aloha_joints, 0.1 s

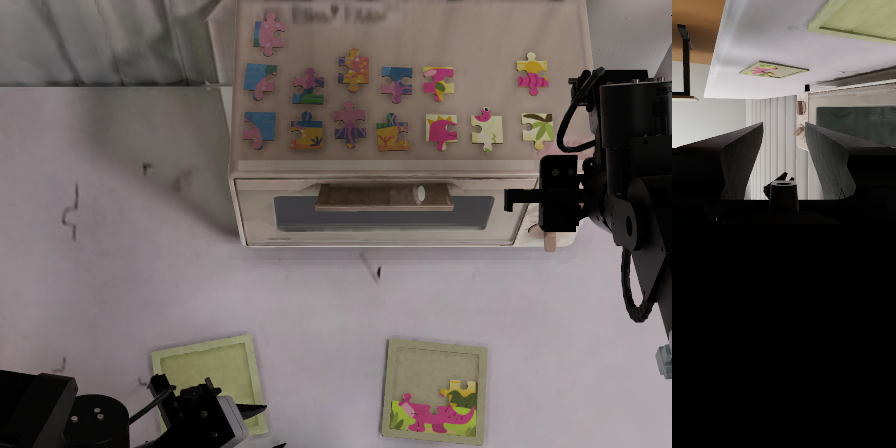R joints 2 90 81 -49 2 4, 401 -228 287, 52 -2 -85, 3 100 0, 40. L joints -14 113 11 68 46 30, 248 64 95, 40 -83 -40, 90 43 0, 39. Camera 7 3 1112, 41 -1 -91, -3 -100 0
[-0.243, 1.979, 0.184, 1.189, 0.810, 0.515, 0.47, 0.039, 1.564, 1.417, -0.853, 0.027, 0.074, 0.47]

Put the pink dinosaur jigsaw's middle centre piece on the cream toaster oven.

[-0.243, 1.979, 0.184, 1.189, 0.810, 0.515, 0.48, 0.039, 1.530, 1.396, -0.868, 0.026, 0.074, 0.48]
